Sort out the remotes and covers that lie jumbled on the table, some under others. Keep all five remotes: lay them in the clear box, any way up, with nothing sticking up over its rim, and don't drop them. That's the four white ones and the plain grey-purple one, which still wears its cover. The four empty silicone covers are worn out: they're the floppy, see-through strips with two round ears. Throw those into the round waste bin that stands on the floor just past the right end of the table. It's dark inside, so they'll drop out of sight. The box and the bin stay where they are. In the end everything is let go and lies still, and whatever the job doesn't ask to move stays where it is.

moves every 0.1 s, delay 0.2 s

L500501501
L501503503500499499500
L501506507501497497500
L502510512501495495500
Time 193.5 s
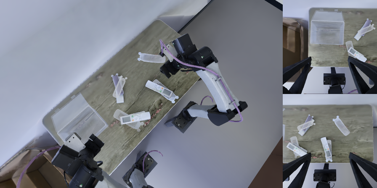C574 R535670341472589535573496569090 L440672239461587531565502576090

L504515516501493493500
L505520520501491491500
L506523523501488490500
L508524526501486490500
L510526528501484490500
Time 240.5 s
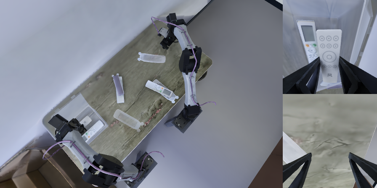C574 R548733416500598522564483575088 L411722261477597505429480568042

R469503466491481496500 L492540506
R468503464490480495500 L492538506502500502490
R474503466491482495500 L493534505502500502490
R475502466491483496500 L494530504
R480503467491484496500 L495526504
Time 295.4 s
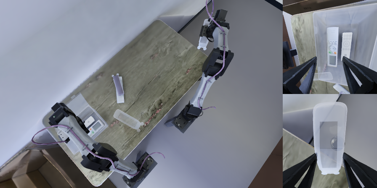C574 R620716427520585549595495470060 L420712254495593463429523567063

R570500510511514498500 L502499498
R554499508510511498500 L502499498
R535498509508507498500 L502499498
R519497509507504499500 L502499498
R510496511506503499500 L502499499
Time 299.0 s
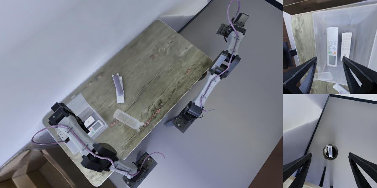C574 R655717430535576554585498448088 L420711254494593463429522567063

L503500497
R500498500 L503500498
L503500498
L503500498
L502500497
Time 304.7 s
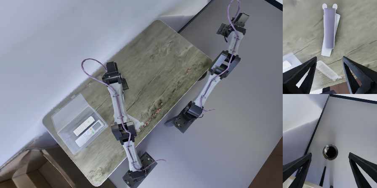C574 R655717430535576554585498448088 L465717322490598516593504538063

L495494516508500502500
L497495511505500501500
L498496507503500501500
L499498503
L500504500
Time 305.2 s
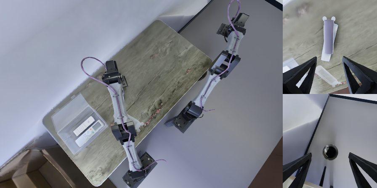C574 R655717430535576554585498448088 L464715327487596524593502538063

L500506497
L500506497
L500506497
L500506497
L500505497
L500505497
L500504497
L500502498
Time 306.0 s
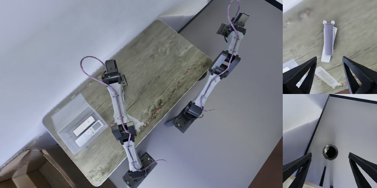C574 R655717430535576554585498448088 L464714328487596526593502538063

L500501498
hold
hold
L500497502
L500496502
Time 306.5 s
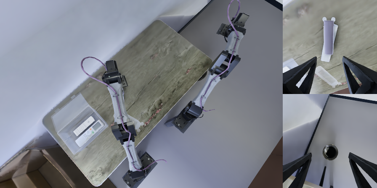C574 R655717430535576554585498448088 L464716327488596524593503538063

L499496502
L497504508503500501500
L494512513505500501500
L492519518506500502500
L491524519506500502500
L489522523508500503500
L488524524507500503500
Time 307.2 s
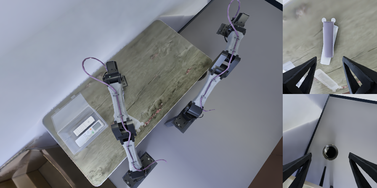C574 R655717430535576554585498448088 L464720329487596526593502537063

L488527523507500503500
L487528523507500503500
L487526522507500503500
L487522522507500503500
L489518517506500503500
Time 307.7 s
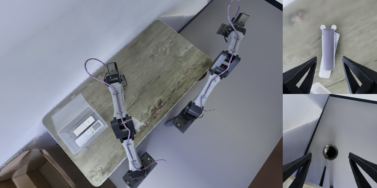C574 R655717430535576554585498448088 L461729336485594532593502537063

L492517512504500502500
L494515507503500502500
L495514505
L496515503
L496511503
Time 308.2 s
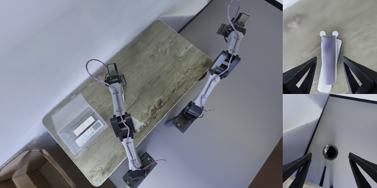C574 R655717430535576554585498448088 L459736340484592537593502536063

L495511504
L496512503
L496513502
L496512501
L496510501
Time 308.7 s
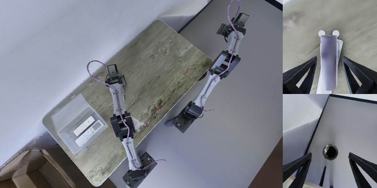C574 R655717430535576554585498448088 L459739340484591538593502536063

L496507501
L496506501
L496506501
L496506500
L497506500
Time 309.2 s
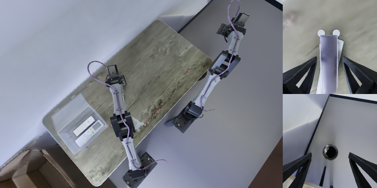C574 R655717430535576554585498448088 L459740341484591538593502536063

L497505499
L498502500
hold
hold
hold
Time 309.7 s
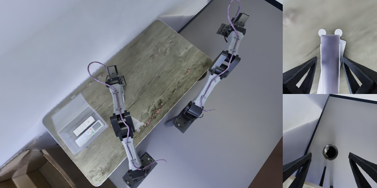C574 R655717430535576554585498448088 L458742341483591538593502537063

L500498500500500500493
L501497500500500500493
L500497500
L500497500
L501497500500500500474
L501497500500500500474
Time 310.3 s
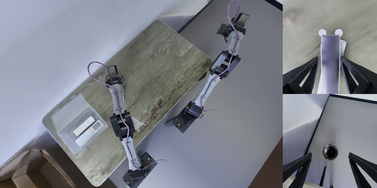C574 R655717430535576554585498448088 L458742341483591537593502537056

L500498499499500500487
L500498499499500500490
L500498499499500500490
L500498500500500500490
L500498501
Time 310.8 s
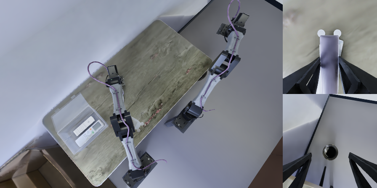C574 R655717430535576554585498448088 L458741341483591537593502537042

L500498501
L500492501
L500486501
L500472502
L500461503
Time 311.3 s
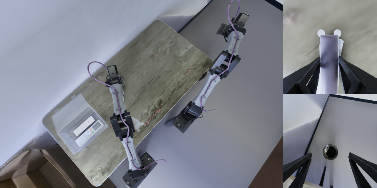C574 R655717430535576554585498448088 L458741340483592536593503537042

L500454502503500500490
L501454499
L502471495
L502483495
L502498494
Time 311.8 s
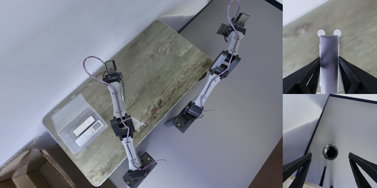C574 R655717430535576554585498448088 L457726342482590540593502537042

L502504495
L501502498
L501502499
hold
hold
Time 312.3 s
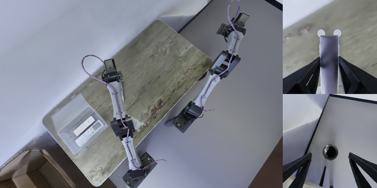C574 R655717430535576554585498448088 L458723341482591538593502537042

L500498502
L500495504
L500495503
L500496502
L499496502
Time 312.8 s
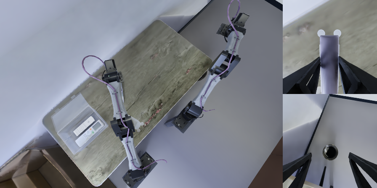C574 R655717430535576554585498448088 L458725340483591537593503537042

L500497501
L500497500
L500497500
L490494493500504501490
L479491485498509502490
L470486477497514502490
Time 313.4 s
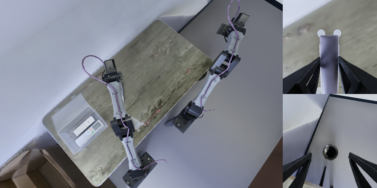C574 R655717430535576554585498448088 L457725341483591538593503537042

L465476473499517503490
L470472472499518503490
L476470471499520502490
L479471473500522502490
L482475471499522501490
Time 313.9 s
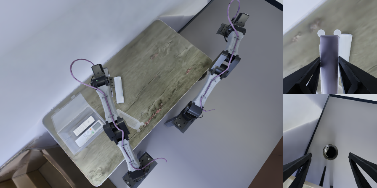C574 R655717430535576554585498448088 L443724332486592535597506525042

L481477467499523501490
L481476465499523501490
L484476465500523500490
L486476465501523500490
L488477464502524500490
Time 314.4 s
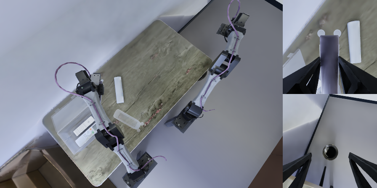C574 R655717430535576554585498448088 L431718320492593536600508503042

L491478465502523500490
L491480464503524501490
L491482463504524501490
L494484467504523500490
L494484466506523501490
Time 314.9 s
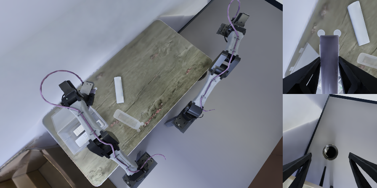C574 R655717430535576554585498448088 L421714306499593538598509481042

L496486465507524501490
L500487468507522501490
L498484469509523503490
L499484468511524504490
L502485473510521503490
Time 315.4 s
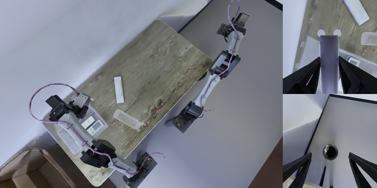C574 R655717430535576554585498448088 L414713291506591540591512460042

L502487470511522504490
L502489469512523505490
L506490478510519503490
L506498483510516503490
L508507490510514502490
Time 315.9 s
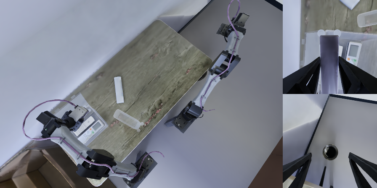C574 R655717430535576554585498448088 L410712276511588546579520443042

L511521494508511501490
L509529500507508500490
L505518504506505501490
L503517507506504501490
L502518508506503501490
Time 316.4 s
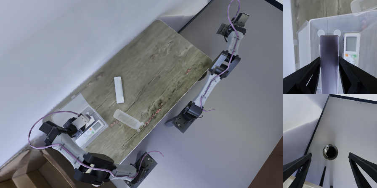C574 R655717430535576554585498448088 L412722270515586548572524435042

L505522506504502499490
L506522505504502497490
L505520505503502497490
L507520504503502496490
L509521503502501495490
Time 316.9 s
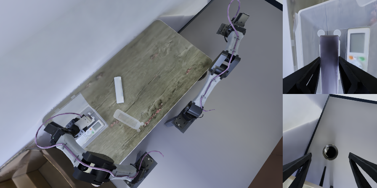C574 R655717430535576554585498448088 L411728271511585551569530434042

L510519502502501494490
L509517503502501494490
L509517503501501494490
L511517502501501494490
L512518501501501493490
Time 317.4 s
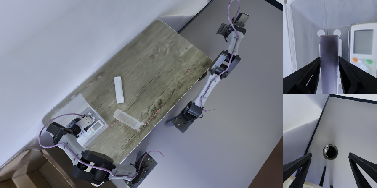C574 R655717430535576554585498448088 L410733272510585552569532435042

L512515501501501493490
L511512502501501493490
L511509501501501493490
L512508501501501493490
L512508501501501493490
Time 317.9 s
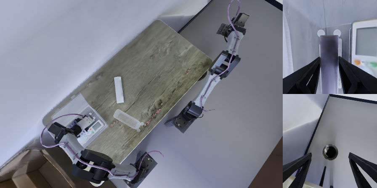C574 R655717430535576554585498448088 L410735272510585552569532435042

L512508501501502493490
L511508500501501494490
L510505500500501495490
L506501500500501497490
L503499500
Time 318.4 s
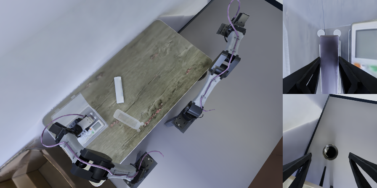C574 R655717430535576554585498448088 L412737272513584552569530434042

hold
hold
hold
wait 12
L499500500500500500514
L499500500500500500511
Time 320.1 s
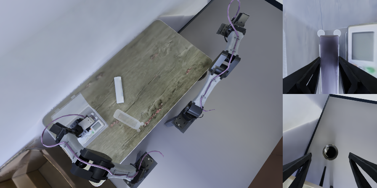C574 R655717430535576554585498448088 L413738272516584552569528434042

L500500500500500500508
L501502500
L502502499
L502502499
L502502499
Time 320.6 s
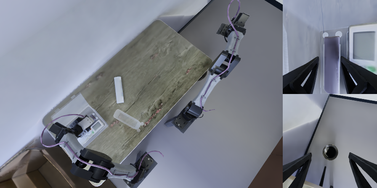C574 R655717430535576554585498448088 L412737272515584553569529434052

L502502499
L501488499
L501474500
L500452501
L498433502
L503429507498497500521
L510430511496494498521
L519448520492489494511
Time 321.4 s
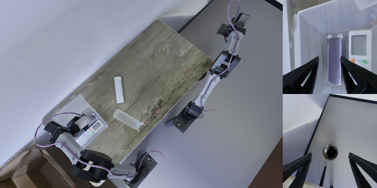C574 R655717430535576554585498448088 L411727273516584552570528434057

L523464529489485493500
L520480521489486493500
L519494519487483492500
L517505520485480492500
L513508518486481493500
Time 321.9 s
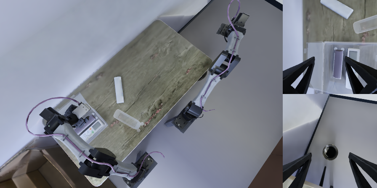C574 R655717430535576554585498448088 L417710285516585549576521438073

L516510523486481495500
L518510526487480496500
L515509524488480498500
L517511525488479499500
L517512525488478500500
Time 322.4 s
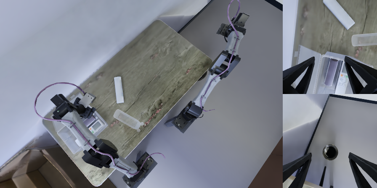C574 R655717430535576554585498448088 L425713295517590540587505451073

L516511525489478501500
L518511526490477502500
L519512526490477502500
L519512525491477503500
L520514525492477504500
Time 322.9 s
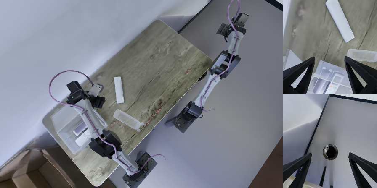C574 R655717430535576554585498448088 L436718307513594531595497469073

L521516523493477505500
L520517525494477506500
L509511519497482506500
L509514519498482506500
L509513519499483507500
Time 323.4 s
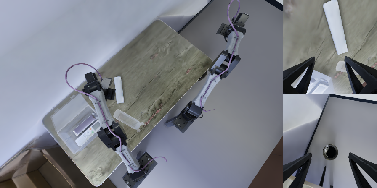C574 R655717430535576554585498448088 L449725316508597522599494490073

L509515519499483507500
L510517517498485507500
L506514513498488506500
L502510511499489506500
L499505511501490506500
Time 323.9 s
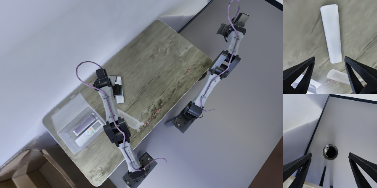C574 R655717430535576554585498448088 L457731321503598519600496505073

L497503511502491507500
L497502511502492507500
L499504510501493506500
L500506509501494506500
L500506508501494505500
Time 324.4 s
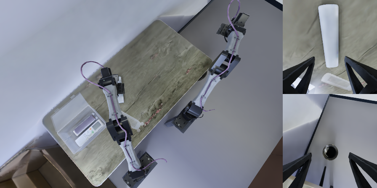C574 R655717430535576554585498448088 L460733323499598518599498513073

L499505509501494506500
L496504506501495505500
L495504505500496505500
L493503504501497505500
L492502504501497505500
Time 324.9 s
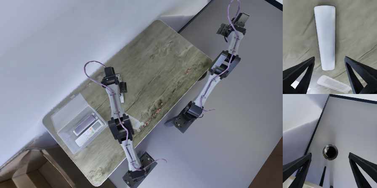C574 R655717430535576554585498448088 L463735325499598518599498517073

L493500504501498505500
L493501503501498505500
L494500503501498504500
L496501502500499503500
L498501501
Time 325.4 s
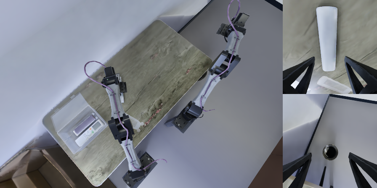C574 R655717430535576554585498448088 L462735325496598519598500518073

hold
hold
L500498501
L500496501
L500497501
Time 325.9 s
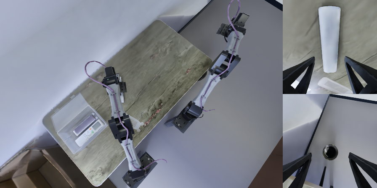C574 R655717430535576554585498448088 L461736325494598518598503519073

hold
hold
hold
L501501498
hold
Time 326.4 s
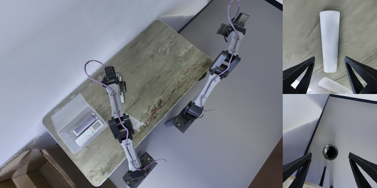C574 R655717430535576554585498448088 L461735326493598519598503519073

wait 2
L500509503
L500516507
L500518508
L500518506
L500512505
L499508506503499501500
L500510504
L500508503
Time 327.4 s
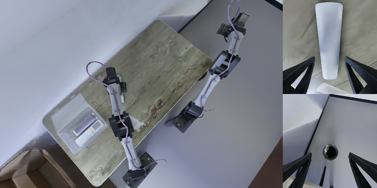C574 R655717430535576554585498448088 L461742327494598517598503519073

L500506503
L500506504
L500509502
L500507502
L500504502
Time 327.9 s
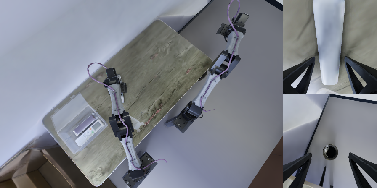C574 R655717430535576554585498448088 L461745327494598517598503519073

L500503502
L500503501
L500503501
L500503501
L500503501
L500503501
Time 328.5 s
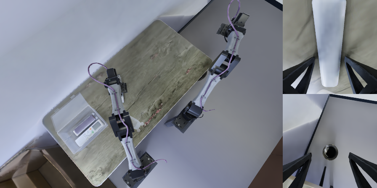C574 R655717430535576554585498448088 L461745327493598518598503519073

L500503501
L499503501501500500464
L500503501501500500464
L500503500500500500481
L500503499500500500487
L500503499500500500487
